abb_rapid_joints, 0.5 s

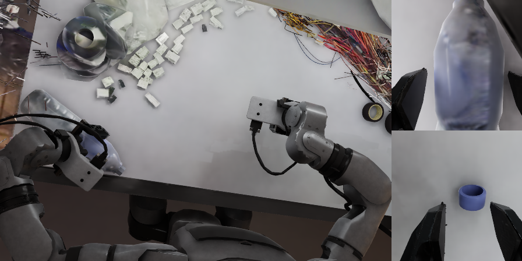R joints -79 -42 76 -7 10 73 66, 273 -113 27, -3 -7 -100, 100 -6 -2, 42. L joints 9 82 -3 26 -13 -69 -73, 135 273 32, -6 -54 -84, -84 48 -25, 80. Camera 270 259 869, -7 -23 -97, 19 -96 21
T_ROB_R: MoveAbsJ [-79.0,-41.6,76.1,-7.1,9.5,72.9,65.7], vmax, fine, tool0;
T_ROB_R: g_MoveTo 42.0;
T_ROB_L: MoveAbsJ [8.6,82.1,-3.2,25.9,-13.4,-69.0,-73.3], vmax, fine, tool0;
T_ROB_L: g_MoveTo 79.8;

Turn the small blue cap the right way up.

T_ROB_R: MoveAbsJ [-61.3,-55.1,56.4,-8.4,17.0,47.5,60.2], vmax, fine, tool0;
T_ROB_R: g_MoveTo 41.8;
